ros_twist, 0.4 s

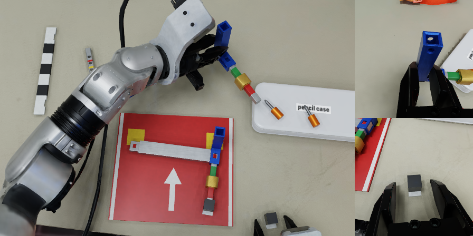R 202 -161 19, 80 32 -51, 36 -93 -1, 43. L 444 -16 119, 65 -65 -40, -70 -72 2, 16. Camera 99 -29 689, 34 8 -94, 23 -97 0

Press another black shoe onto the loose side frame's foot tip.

right_twist: {linear: {x: 0.015, y: 0.006, z: -0.017}, angular: {x: 0.00, y: 0.00, z: 0.00}}
right_gripper: {position: 0.042}
left_twist: {linear: {x: 0.000, y: 0.000, z: 0.000}, angular: {x: 0.00, y: 0.00, z: 0.00}}
left_gripper: {position: 0.000}
